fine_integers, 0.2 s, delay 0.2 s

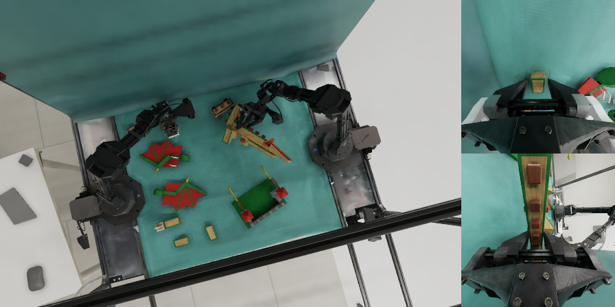R 165 -97 100, -52 77 -37, 8 47 88, 31. L 271 191 22, 0 0 -100, -99 -11 0, 49. Camera -94 22 1495, 12 -4 -99, -24 -97 1
16456,-9675,9981,2940,-22280,-13630,3109,27065,19086,2161,-23436,20899,47,4865

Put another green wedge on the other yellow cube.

16458,-9673,9980,2944,-22289,-13636,0,27050,19101,2024,-23438,20900,4,4511
